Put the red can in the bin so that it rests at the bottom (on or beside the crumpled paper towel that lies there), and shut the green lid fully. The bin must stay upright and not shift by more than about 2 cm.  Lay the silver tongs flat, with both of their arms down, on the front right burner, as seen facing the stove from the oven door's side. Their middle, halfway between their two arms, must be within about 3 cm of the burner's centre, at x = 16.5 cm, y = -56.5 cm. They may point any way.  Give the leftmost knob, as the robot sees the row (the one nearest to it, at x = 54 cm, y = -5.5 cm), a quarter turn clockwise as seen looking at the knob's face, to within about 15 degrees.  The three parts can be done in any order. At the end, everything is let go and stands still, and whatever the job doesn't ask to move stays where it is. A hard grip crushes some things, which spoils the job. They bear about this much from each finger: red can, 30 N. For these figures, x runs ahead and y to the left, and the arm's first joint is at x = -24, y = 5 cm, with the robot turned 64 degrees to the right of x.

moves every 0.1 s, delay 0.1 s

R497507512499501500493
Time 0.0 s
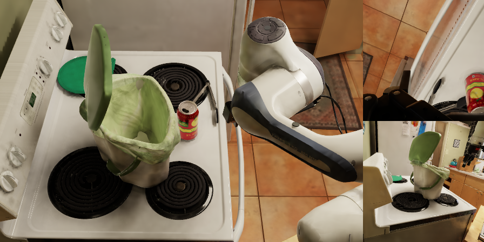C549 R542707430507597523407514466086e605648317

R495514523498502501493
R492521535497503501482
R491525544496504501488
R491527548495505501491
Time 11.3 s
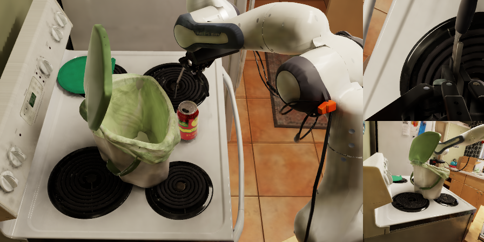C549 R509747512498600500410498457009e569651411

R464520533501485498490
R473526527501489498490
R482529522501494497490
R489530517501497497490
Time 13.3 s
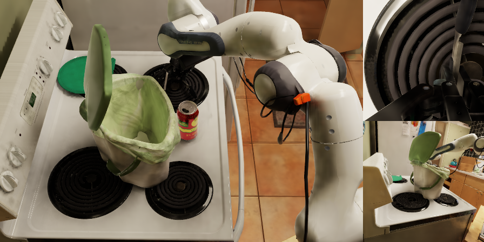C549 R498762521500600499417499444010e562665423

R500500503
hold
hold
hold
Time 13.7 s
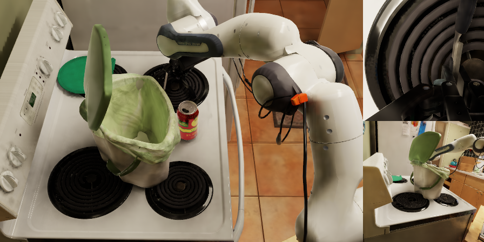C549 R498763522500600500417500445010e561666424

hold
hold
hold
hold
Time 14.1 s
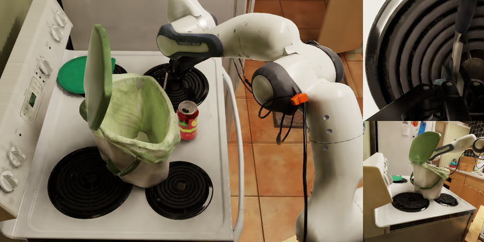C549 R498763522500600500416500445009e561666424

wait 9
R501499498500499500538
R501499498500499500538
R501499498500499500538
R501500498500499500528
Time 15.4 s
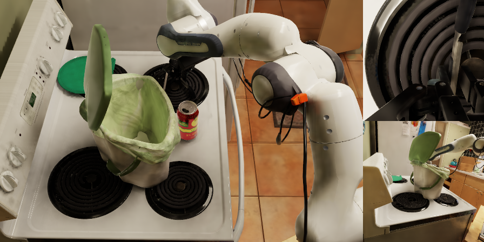C549 R498762522500600500416500445029e561666424

R501500498500499500518
R501501498500499500509
R501501498
R501501498
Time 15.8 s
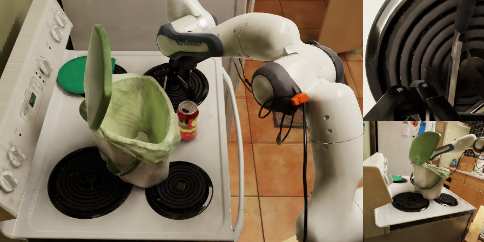C549 R498762522500600500416500445048e561665424

hold
hold
hold
hold
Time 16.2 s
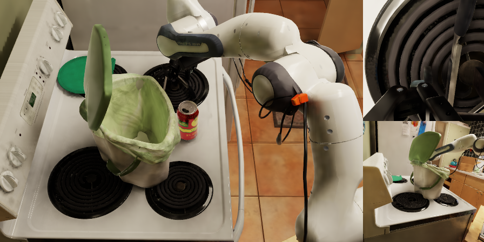C549 R499762521500600500417500444048e562665423

hold
R500487501
R500474501
R502459494500497501507
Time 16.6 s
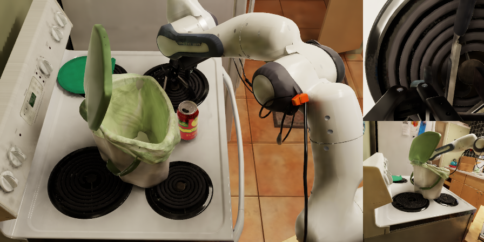C549 R498759522500600502417501444049e562663422

R503449487499493501506
R505450475499486502517
R506456465498481503513
R508464457498478504523
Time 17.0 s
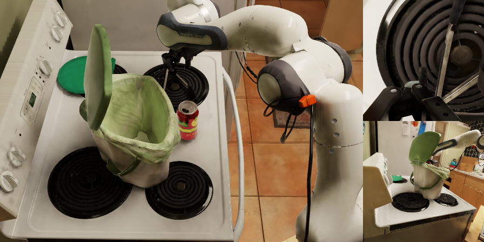C549 R498746519498600504424502435066e564657417

R510469454498476505514
R510473452499475506520
R510475453500475506511
R510478452500475506505
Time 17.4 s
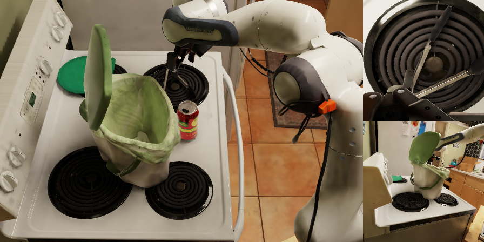C549 R500737507494600503444499417087e570647407

R509479452501475507500
R508481452501475507500
R508482452502476507500
R508482452502476507500
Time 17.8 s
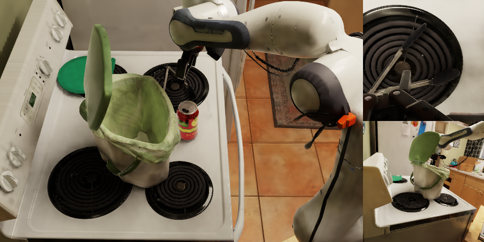C549 R503732494489599501467497406087e574640395

R507482452502475507500
R506483455503477507500
R504484461503479507500
R502486467503483506500
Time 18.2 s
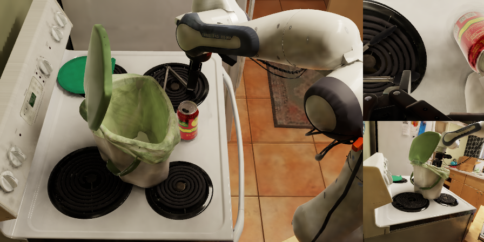C549 R506728479484599498494497400087e577635381

R500489479502488505500
R498490484501491505500
R496491488501492505500
R494491489501492505500
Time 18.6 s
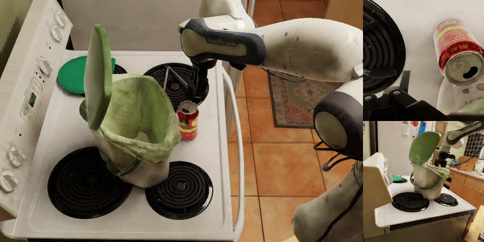C549 R507728472482598498504498400087e578633373

R494490491501493505500
R493490492501494505500
R493489493501494505500
R493489493500494505500
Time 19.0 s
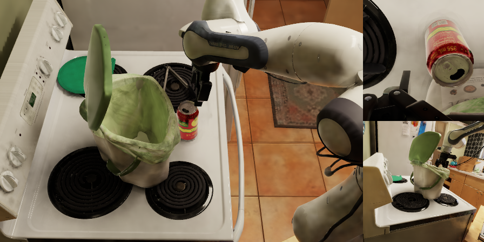C549 R508727469481598497510499400087e578633370

R492489493500494505500
R492490495500496504500
R492490497500497504500
R491490499500499504500
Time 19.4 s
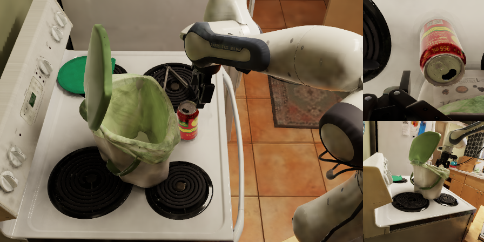C549 R509727467481598497514500401087e579632368

R490490500499499504500
R489490502499499504500
R489490502499499504500
R490491503499499503500
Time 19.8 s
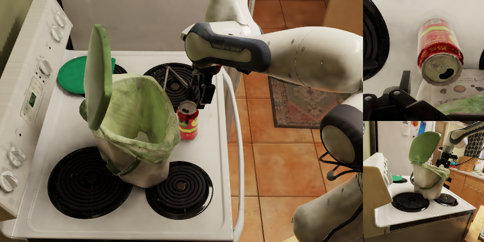C549 R508727467479598497515500401087e579632367

R492492503
R494495502
R496498501
hold
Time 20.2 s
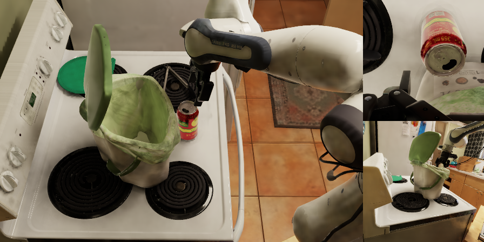C549 R506724468477597498515501401087e579632367

R499502499
R500502500
R500502500
hold
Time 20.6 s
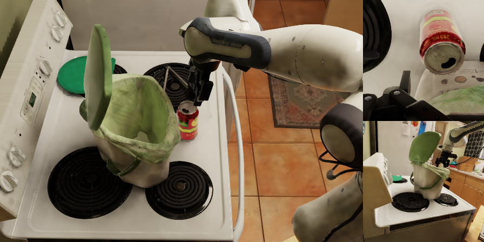C549 R506725467477597496515500401087e579632368

hold
hold
hold
hold
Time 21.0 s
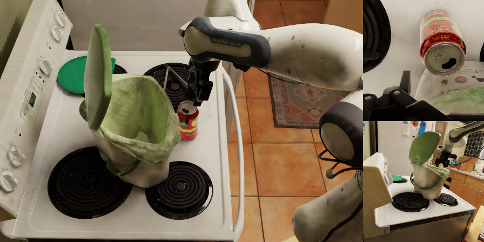C549 R506725467477597496515499401087e579633370

R498513500
R496526500
R493540500
R492550501
R493543501
R494535501503501500500
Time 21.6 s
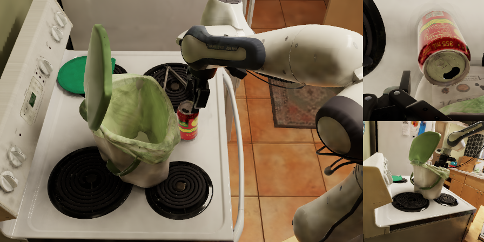C549 R504736467478597493516497401087e578633373

R495527501504501500500
R496520501504501500500
R497516501504501500500
R499513501504501500500
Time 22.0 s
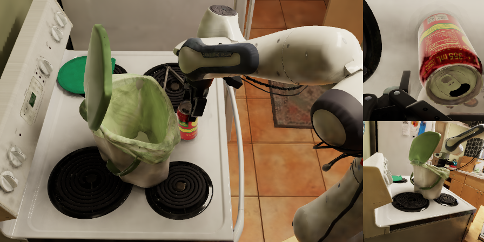C549 R502742467477597493516496401087e577634377

R499510501504501500500
R500508501504501499500
R500507501504501499500
R500506501504501499477
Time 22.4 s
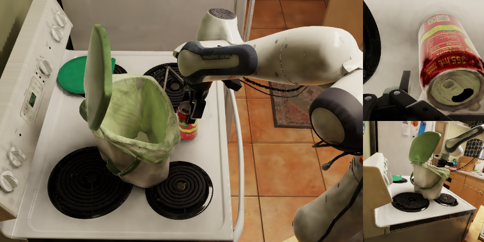C549 R502743467477597493516497401086e576634378

R501505501504501499477
R501505501504501499480
R501505501504501499491
R502505500503501499500
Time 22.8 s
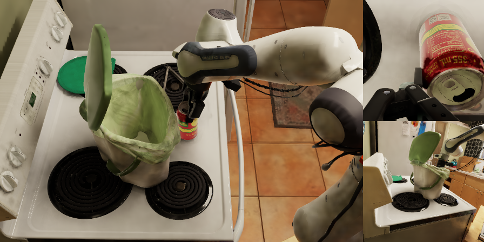C549 R501743467477597494516498401065e576634378

R504505499
R505505499
R505505499
R505505499
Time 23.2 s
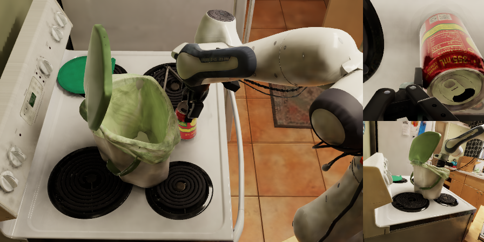C549 R501743467477597495516499401065e576634377

R505505499
R505505499
R505505499
R505505499
R507493499
R508482499
R511459500
R513437500
R512442499
R510456498
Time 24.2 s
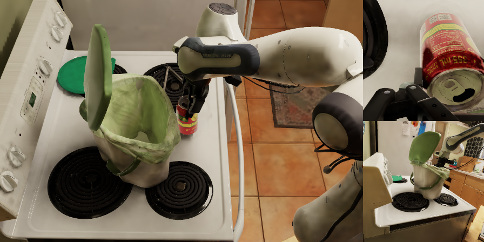C549 R502733468477597497516501401065e577633374

R508476497
R507490497
R506494498
R506495499
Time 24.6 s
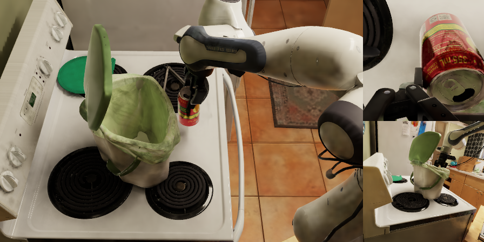C549 R503729467477597497515501401065e578633370

R505494500
R503494501
R501495501
R499497500
